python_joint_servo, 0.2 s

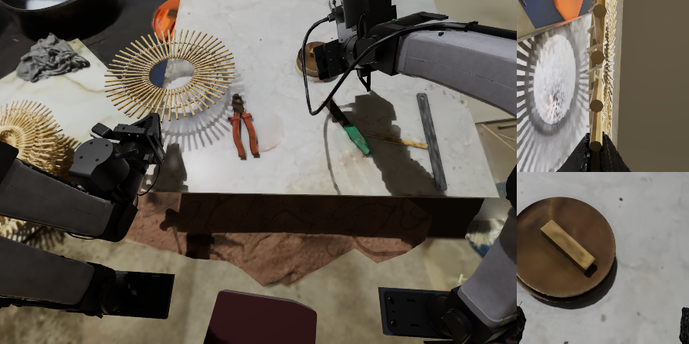R joints 23 121 92 -20 15 -3, 530 -137 257, 69 -1 -72, 24 -94 23, 94. L joints -7 100 9 79 -5 -90, 357 279 238, 98 -4 -21, 21 -1 98, 6. Camera 59 16 703, 36 5 -93, 6 -100 -3
right.servo_j([0.395, 2.106, 1.610, -0.346, 0.268, -0.048])
right.gripper.move(0.094)
left.servo_j([-0.115, 1.743, 0.153, 1.386, -0.082, -1.568])
left.gripper.move(0.006)

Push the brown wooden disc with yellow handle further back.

right.servo_j([0.360, 1.963, 1.584, -0.328, 0.205, -0.003])
left.servo_j([-0.163, 1.685, 0.115, 1.411, -0.046, -1.552])
left.gripper.move(0.000)
